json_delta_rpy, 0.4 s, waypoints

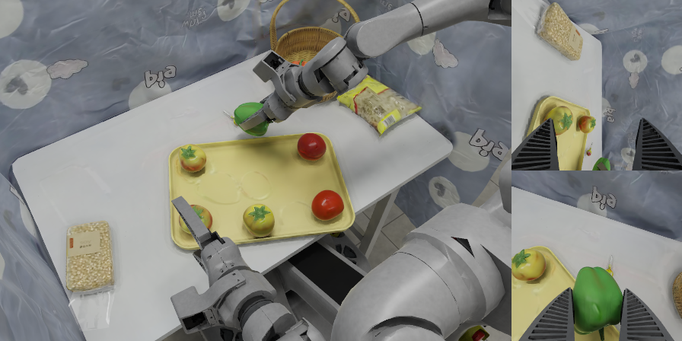R 590 -53 118, 59 14 -80, 34 -94 9, 74. L 361 248 185, 93 -3 -38, 38 0 93, 119. Camera -46 379 906, 50 -34 -80, -56 -83 0

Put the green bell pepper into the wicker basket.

{"right": {"position": {"x": 73.9, "y": -142.6, "z": 26.1}, "rotation": {"roll": -1.5, "pitch": -7.7, "yaw": -19.8}, "grip": 0.57}}
